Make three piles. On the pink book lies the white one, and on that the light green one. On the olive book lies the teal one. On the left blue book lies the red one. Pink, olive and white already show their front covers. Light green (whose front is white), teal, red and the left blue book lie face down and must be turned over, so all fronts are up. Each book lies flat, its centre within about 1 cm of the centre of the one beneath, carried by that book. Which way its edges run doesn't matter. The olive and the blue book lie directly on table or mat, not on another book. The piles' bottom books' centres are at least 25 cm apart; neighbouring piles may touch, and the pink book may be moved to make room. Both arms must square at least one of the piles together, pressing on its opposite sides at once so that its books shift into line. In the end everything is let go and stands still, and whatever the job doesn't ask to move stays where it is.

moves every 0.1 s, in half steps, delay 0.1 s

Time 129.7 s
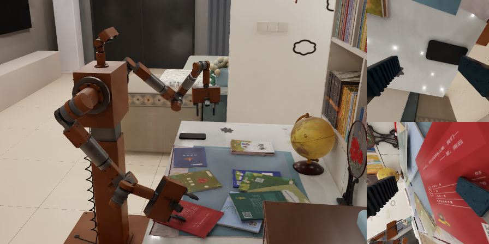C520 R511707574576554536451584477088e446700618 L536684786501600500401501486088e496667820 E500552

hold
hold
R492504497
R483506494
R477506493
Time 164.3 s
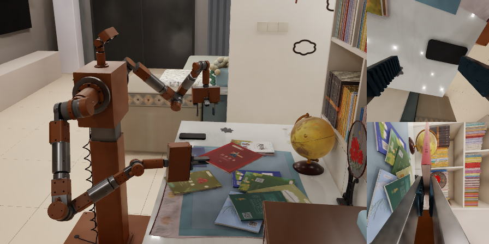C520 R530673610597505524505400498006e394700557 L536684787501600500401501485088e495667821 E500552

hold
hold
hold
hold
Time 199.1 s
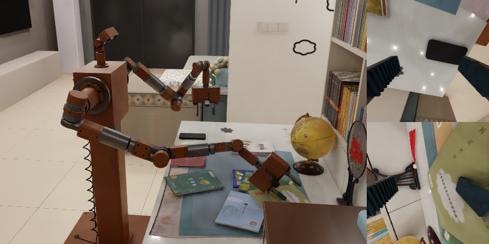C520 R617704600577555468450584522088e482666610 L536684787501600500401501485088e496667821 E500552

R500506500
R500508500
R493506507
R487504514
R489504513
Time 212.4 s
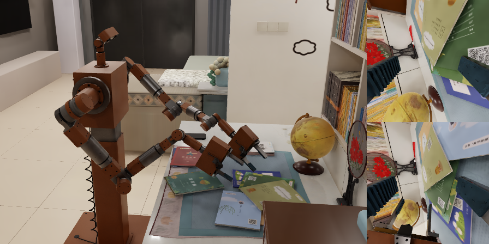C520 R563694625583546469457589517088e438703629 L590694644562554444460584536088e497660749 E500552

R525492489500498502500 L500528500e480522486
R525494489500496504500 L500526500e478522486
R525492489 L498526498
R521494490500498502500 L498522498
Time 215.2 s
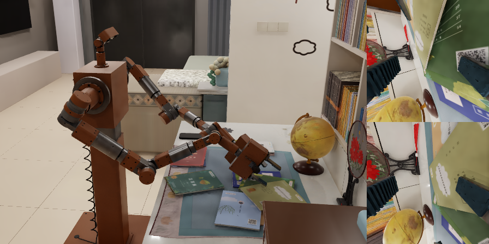C520 R599694614582553478449585514088e467685617 L591704643563553443461585536088e493664746 E500552

R515498494
R513500494
R511500495
R510500497500498502500
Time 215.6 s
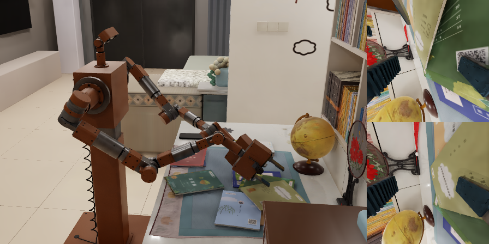C520 R602694613581554478448584514088e469683616 L591704643563553443461585536088e493664746 E500552

R510500497
R510500497
R508500497
R508500497
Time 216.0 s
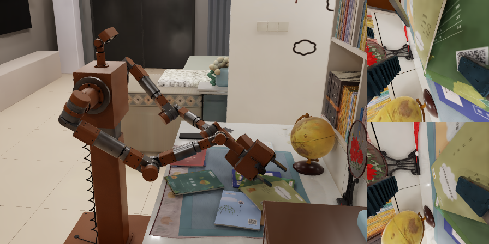C520 R604694612581554479447584514088e471681616 L591704643563553443461585536088e493664746 E500552

R508500497
R506500497
R506498497
R508500497
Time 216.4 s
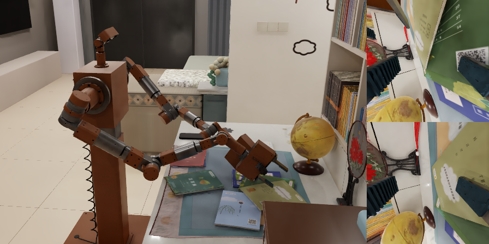C520 R605694612581554479447584513088e472680615 L591704643563553443461585536088e493664746 E500552

R508500499
R506500499500498502500
R506500497
R507498495
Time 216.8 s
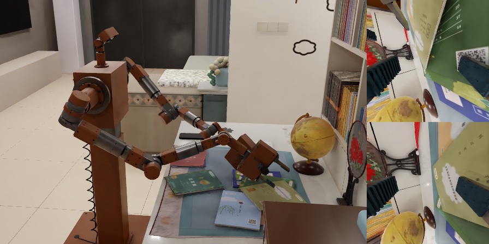C520 R607694612581555480447584513088e473678615 L591704643563553443461585536088e493664746 E500552

R508500497
R504500500e501498510
Re499500512
hold
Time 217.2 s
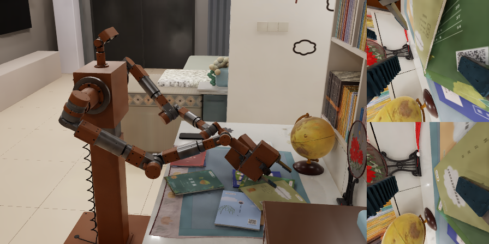C520 R608694610581555479447584514088e474677615 L591704643563553443461585536088e493664746 E500552

hold
hold
hold
R500508498
R502516498
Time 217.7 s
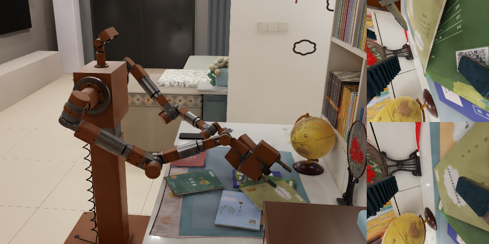C520 R608694610581555479447584514088e474677615 L591704643563553443461585536088e493664746 E500552

R502518496
R500514496
R500514498
R500514498
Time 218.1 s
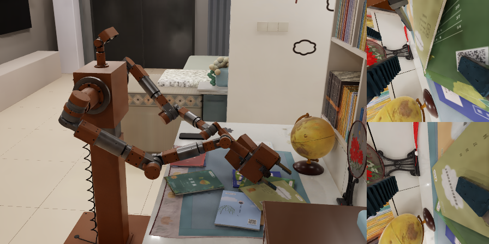C520 R608697611581555480447584513088e473678615 L591704643563553443461585536088e493664746 E500552

R500512498
R500510498
R500510498
R500510498
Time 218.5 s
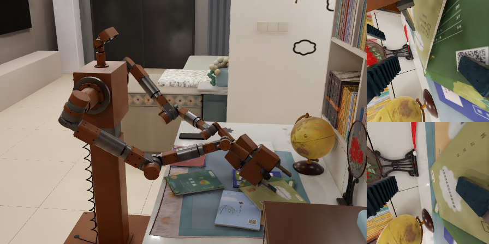C520 R609699610581555480447584513088e473679615 L591704643563553443461585536088e493664746 E500552

R500508498
R500506500
R500504500
R500506500
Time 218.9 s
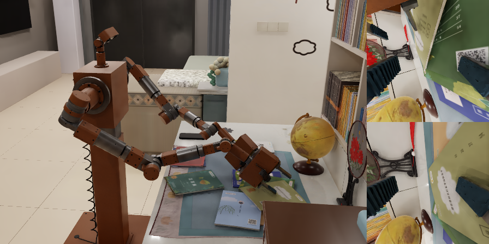C520 R609701610581555480447584513088e472679615 L591704643563553443461585536088e493664746 E500552

R500508500
R500508500e497500512
R500508500e497500512
R498508500
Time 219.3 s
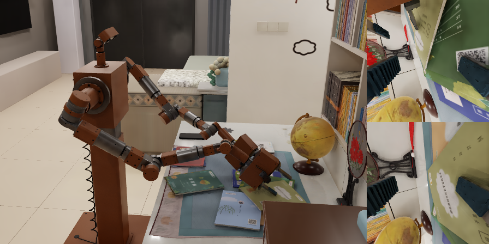C520 R609702609581555479447584513088e472679615 L591704643563553443461585536088e493664746 E500552

R500506500
R500508500
R500506500
hold
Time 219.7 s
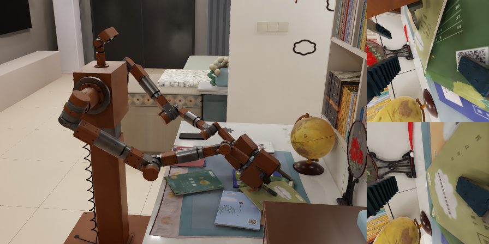C520 R609703609581554479447584513088e472680616 L591704643563553443461585536088e493664746 E500552

hold
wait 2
R500504500
R500508500
R494506501
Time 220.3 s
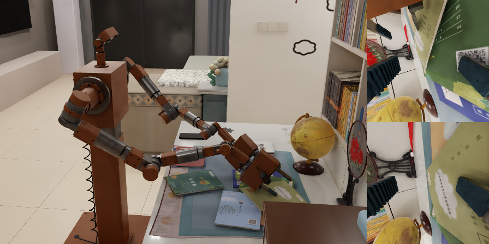C520 R609703609582554479448584513088e472680616 L591704643563553443461585536088e493664746 E500552

R492504501
R492502501
R492502501
R492504501
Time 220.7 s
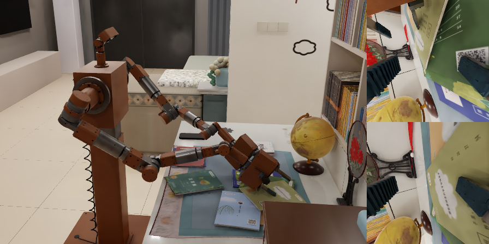C520 R608703609582554479448584514088e471681616 L591704643563553443461585536088e493664746 E500552

R492504503
R494502503
R494502501
R494504501
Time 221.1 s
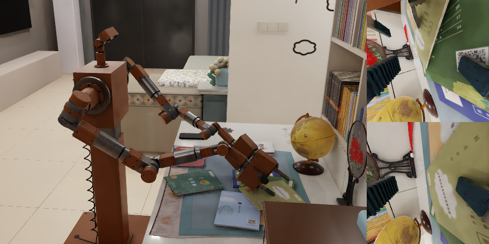C520 R607703609582554479448584514088e470682616 L591704643563553443461585536088e493664746 E500552

R492504501
R492502501
R492504503
R492504503
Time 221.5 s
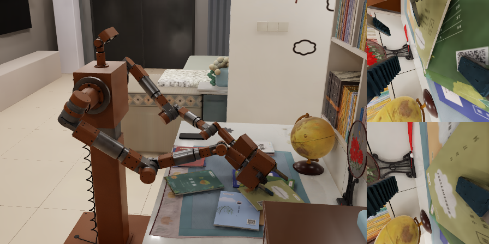C520 R605703609582554479448584514088e469683617 L591704643563553443461585536088e493664746 E500552

R494504501
R496504500
R498504500
hold
